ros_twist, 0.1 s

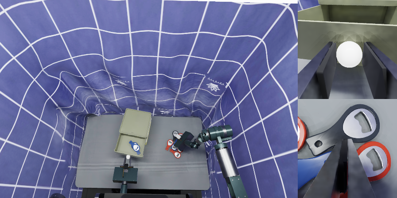R 492 -253 21, 44 24 -86, 72 -67 18, 0. L 293 128 179, 97 -3 -25, -3 -100 0, 27. Camera 74 -3 1414, 49 0 -87, 2 -100 1

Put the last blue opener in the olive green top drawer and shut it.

right_twist: {linear: {x: -0.049, y: 0.020, z: 0.000}, angular: {x: 0.00, y: 0.00, z: 0.00}}
right_gripper: {position: 0.000}
left_twist: {linear: {x: 0.000, y: 0.000, z: 0.000}, angular: {x: 0.00, y: 0.00, z: 0.00}}
left_gripper: {position: 0.000}
